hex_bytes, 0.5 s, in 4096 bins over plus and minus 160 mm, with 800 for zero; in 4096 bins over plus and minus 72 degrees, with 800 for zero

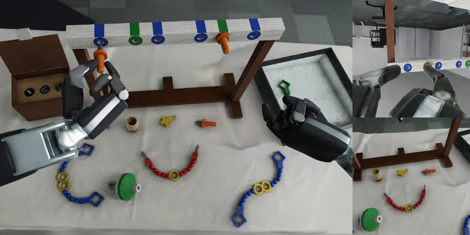R 226 461 239, -35 26 90, -93 0 -37, 35, tips 9 12 127, 9 77 144, -2 35 87, -18 32 83, -36 29 82. L -106 416 286, -3 -8 100, 94 34 6, 12, tips -8 15 126, -4 60 142, 4 34 85, 21 31 80, 37 31 78. Camera 757, 6 91 41, 100 -7 0

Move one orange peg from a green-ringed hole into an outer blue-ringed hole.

800800800800800800ACE8008008008008008008008008008008008008008008008007DF83A7F1801801FFF800800800800800800800800800800800800800800800
